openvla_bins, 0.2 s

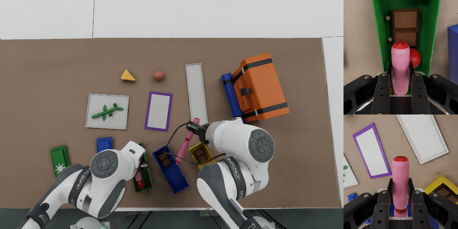R 83 58 729, -33 -5 94, 84 44 32, 26. L -149 235 795, 6 32 94, 97 -23 2, 25. Camera 870, -1 -12 -99

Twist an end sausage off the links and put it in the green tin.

128 128 128 128 128 128 0 128 128 128 128 128 128 118
